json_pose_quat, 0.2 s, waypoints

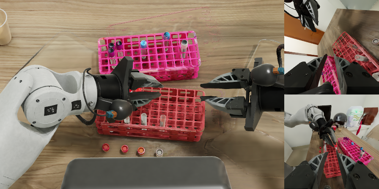R 350 -121 188, 23 88 -41, 97 -26 -1, 30. L 383 -30 140, 29 -83 -47, -52 28 -81, 25. Camera 6 -4 859, 45 1 -89, 0 -100 -1
{"right": {"position": [0.350, -0.121, 0.188], "rotation": [0.333, -0.668, -0.511, -0.427], "gripper": 0.030}, "left": {"position": [0.383, -0.030, 0.140], "rotation": [0.017, 0.313, -0.799, 0.513], "gripper": 0.025}}

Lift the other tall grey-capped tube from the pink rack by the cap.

{"right": {"position": [0.367, -0.135, 0.208], "rotation": [0.339, -0.653, -0.532, -0.419]}, "left": {"position": [0.417, -0.039, 0.138], "rotation": [0.110, 0.500, -0.683, 0.521], "gripper": 0.026}}
